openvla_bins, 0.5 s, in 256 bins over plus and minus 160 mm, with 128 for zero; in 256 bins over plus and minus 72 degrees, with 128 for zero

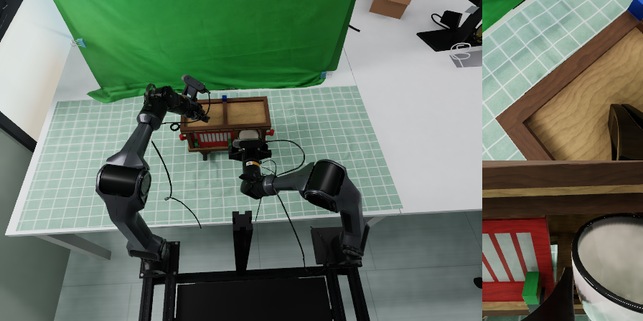R 27 -68 986, -5 -66 75, 100 -5 3, 72. L -137 -164 938, 33 1 94, 80 53 -29, 0. Camera 951, 1 -48 -88

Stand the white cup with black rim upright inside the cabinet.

127 117 135 128 128 128 79 129 131 133 128 128 128 0
